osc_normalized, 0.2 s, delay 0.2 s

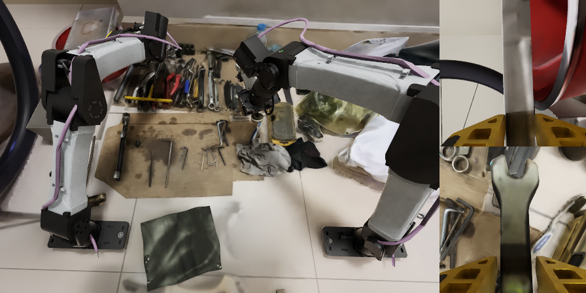R 364 -78 112, 33 10 -94, 39 -92 4, 29. L 563 377 174, 35 93 -11, 0 -11 -99, 23. Camera -32 2 617, 46 2 -89, 3 -100 -1

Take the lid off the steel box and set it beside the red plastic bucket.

[0.004, 0.003, 0.005, 0.006, -0.005, 0.005, 1.00, 0.021, -0.001, -0.087, 0.001, 0.004, -0.001, 1.00]
